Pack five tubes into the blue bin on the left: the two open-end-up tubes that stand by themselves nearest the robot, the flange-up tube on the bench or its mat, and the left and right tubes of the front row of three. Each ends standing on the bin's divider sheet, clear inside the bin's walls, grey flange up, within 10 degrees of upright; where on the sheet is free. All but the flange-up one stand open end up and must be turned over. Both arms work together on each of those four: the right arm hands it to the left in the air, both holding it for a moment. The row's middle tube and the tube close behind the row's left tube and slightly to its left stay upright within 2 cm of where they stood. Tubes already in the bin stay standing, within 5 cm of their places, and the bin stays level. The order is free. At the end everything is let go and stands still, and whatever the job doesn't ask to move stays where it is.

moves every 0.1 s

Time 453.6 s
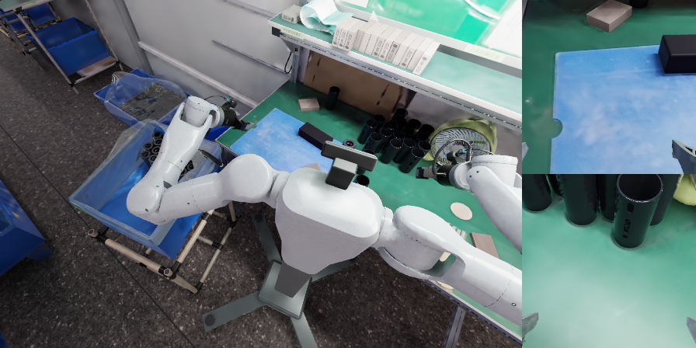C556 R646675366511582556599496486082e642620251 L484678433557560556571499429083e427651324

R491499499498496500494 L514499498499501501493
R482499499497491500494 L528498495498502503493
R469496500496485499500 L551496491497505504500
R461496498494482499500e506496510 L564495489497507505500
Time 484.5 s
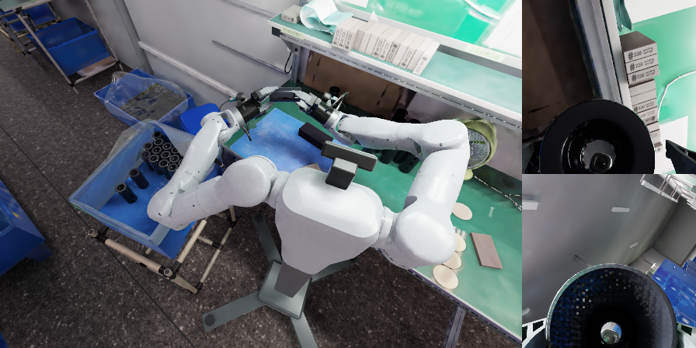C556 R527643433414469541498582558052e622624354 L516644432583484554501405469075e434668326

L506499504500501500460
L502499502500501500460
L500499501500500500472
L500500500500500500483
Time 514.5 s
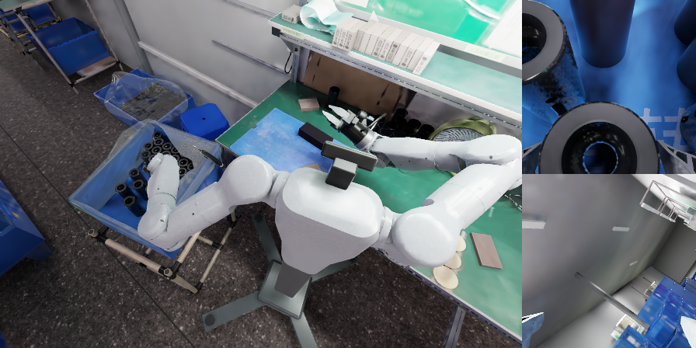C556 R557645416419465547498582558076e641618336 L378743393451585521539500592065e434662309

hold
hold
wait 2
L501490500
L500480500
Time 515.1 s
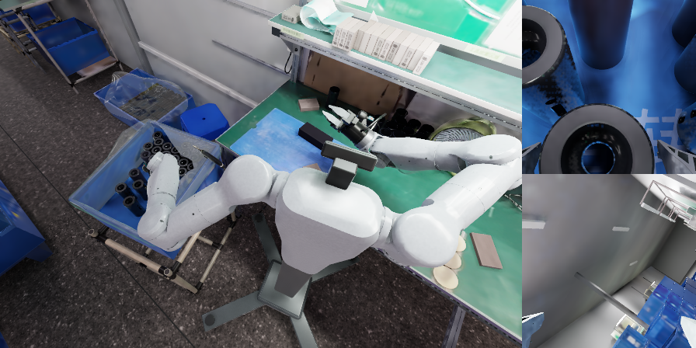C556 R557645416419465547498582558076e641618336 L378742393451585521539500592066e434662309

L500463499
L501453498500500502500
L505445497503500508500
L510444495506500512500
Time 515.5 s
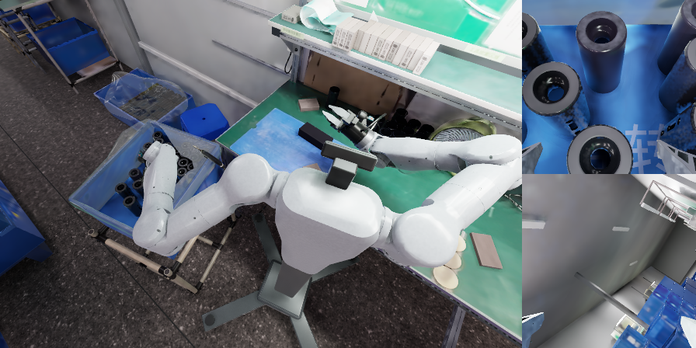C556 R557645416419465547498582558076e641618336 L380722392446581523539500592066e435657303

L512453493506500513500
L512460493506500513500
L511472495504501510500
L508479495503501508500e511507487
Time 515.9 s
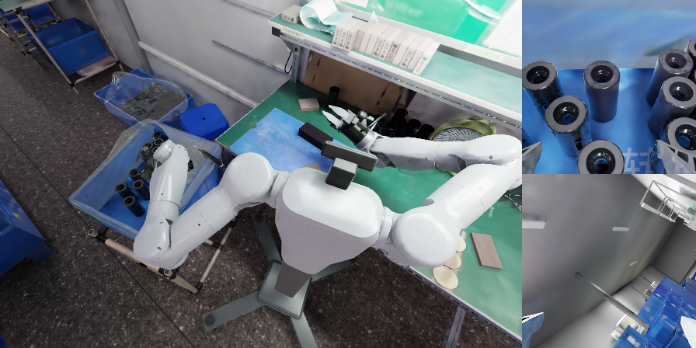C556 R557645416419465547498582558076e641618336 L384707390433569529540500592066e439656295

L504489497502500504500e508508493
L503497499
hold
hold
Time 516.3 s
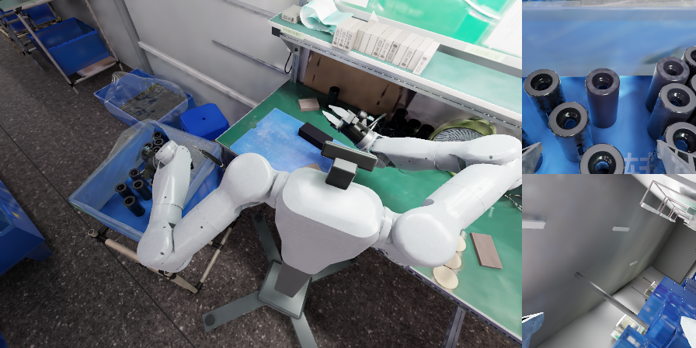C556 R557645416419465547498582558076e641618336 L384705390432567530540500592066e441658293

hold
hold
hold
hold
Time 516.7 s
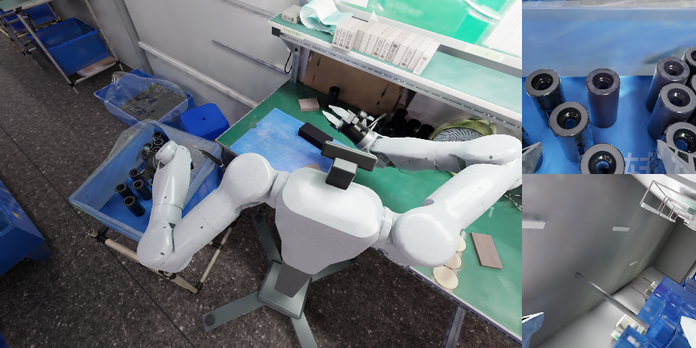C556 R557645416419465547498582558076e641618336 L384705390432567530539500592066e441658293

hold
hold
hold
hold
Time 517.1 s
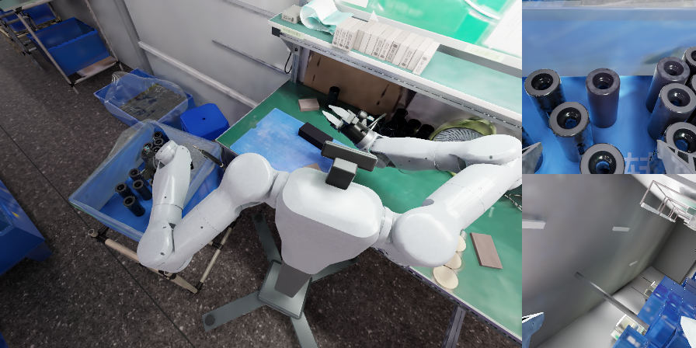C556 R557645416419465547498582558076e641618336 L384705390432567530539500592066e441658293

hold
hold
hold
hold
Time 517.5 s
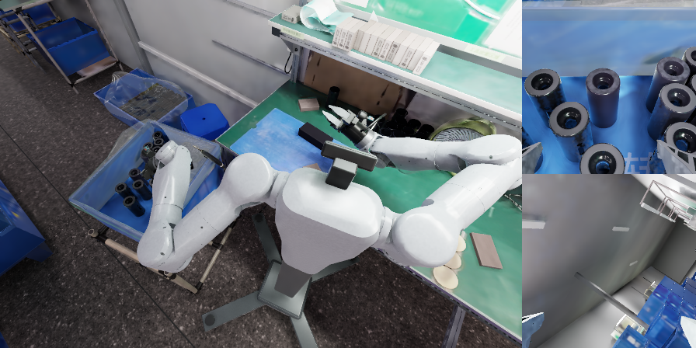C556 R557645416419465547498582558076e641618336 L384705390432567530539500592066e441658293

done
